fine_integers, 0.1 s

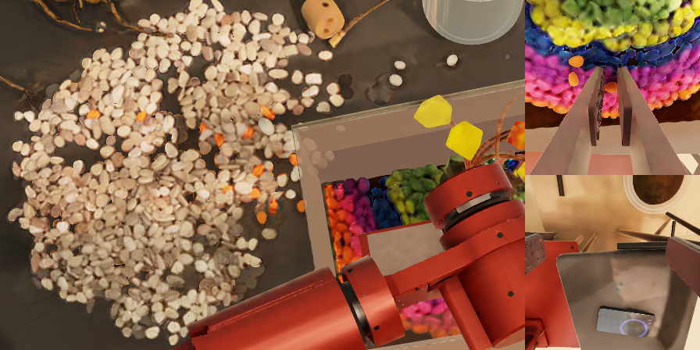R 315 -399 117, -1 3 -100, 0 -100 -3, 94. L 455 12 49, 3 -7 -100, 18 -98 8, 9. Camera 242 45 1106, 27 14 -95, 4 -99 -13
31496,-39949,11717,-31135,13,100,9400,45476,1250,4912,30551,2790,348,948

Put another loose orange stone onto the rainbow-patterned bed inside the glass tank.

31508,-39952,11728,-31128,25,99,9400,45586,1221,4439,30578,2805,348,2272
